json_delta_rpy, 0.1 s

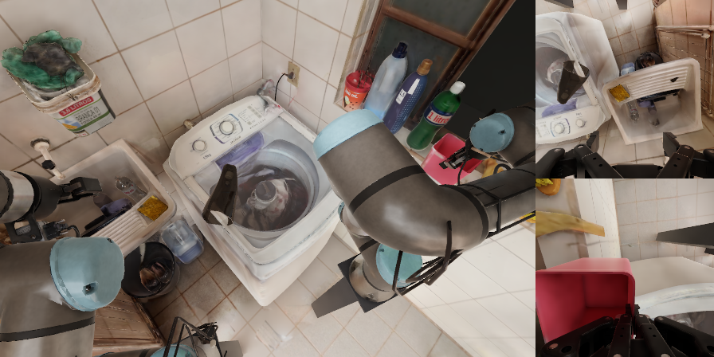R 185 -629 405, 24 2 -97, -23 97 -4, 4. L 372 356 599, 46 -1 -89, -1 100 -2, 88. Camera -19 84 1081, 48 -21 -85, -40 -91 0

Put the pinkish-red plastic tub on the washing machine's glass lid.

{"right": {"position": {"x": -0.7, "y": 2.0, "z": 0.7}, "grip": 0.00}}
